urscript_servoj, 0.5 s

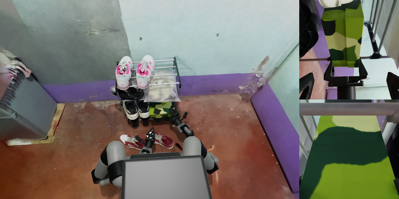R joints 9 37 -18 -91 109 12 -28, 496 -164 265, 89 46 1, 1 -1 -100, 82. L joints 8 40 -68 -106 110 -45 -35, 340 -13 275, 94 -35 2, -2 -1 100, 88. Camera -129 15 1448, 54 -1 -84, -6 -100 -2
servoj([0.1623, 0.6454, -0.3113, -1.5952, 1.8966, 0.2149, -0.4922]) # right
rq_move(24) # right
servoj([0.1411, 0.6897, -1.1801, -1.8560, 1.9166, -0.7807, -0.6055]) # left
rq_move(4) # left

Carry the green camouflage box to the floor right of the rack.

servoj([0.2163, 0.6976, -0.3055, -1.6857, 1.9111, 0.1956, -0.4990]) # right
rq_move(139) # right
rq_move(1) # left
